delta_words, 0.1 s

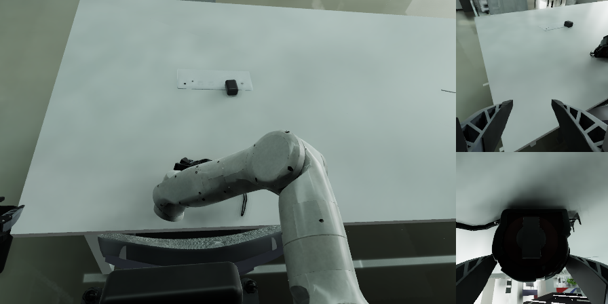R 44 844 535, 34 63 70, -90 0 44, 79. L -416 739 330, 30 57 76, 93 1 -37, 49. Camera 913, 10 81 58, 99 -12 0

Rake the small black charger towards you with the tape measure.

R up 8 near 2 tipaway 0 open 1 L right 12 down 4 away 3 tipnear 1 cw 2 close 1
